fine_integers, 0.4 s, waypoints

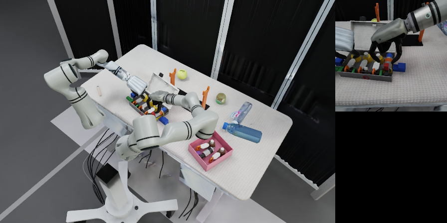R 314 41 88, -60 8 -80, 14 99 0, 38, tips -17 94 114, -33 126 135, -29 87 77, -41 86 60, -60 81 54. L 366 194 55, -12 0 -99, 1 -100 0, 26, tips 16 94 111, 42 117 138, 36 84 80, 49 85 63, 64 81 53. Camera -328 -574 1150, 50 40 -77, 63 -78 0
31351,4110,8841,-1707,-24912,-558,3760,-1735,9417,11352,-3271,12616,13529,-2862,8694,7745,-4087,8600,6008,-5990,8093,5437,36551,19385,5472,31356,208,-1900,2650,1643,9441,11092,4161,11679,13801,3556,8428,8049,4855,8529,6338,6422,8112,5326

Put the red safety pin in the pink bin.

31364,4127,6922,-1709,-24921,-563,3217,-1709,9472,11275,-3265,12479,13502,-2862,8694,7745,-4087,8600,6008,-5990,8093,5437,36564,19384,5031,31356,207,-1900,0,1245,9808,10043,3879,10254,13127,3556,8428,8049,4855,8529,6338,6422,8112,5326
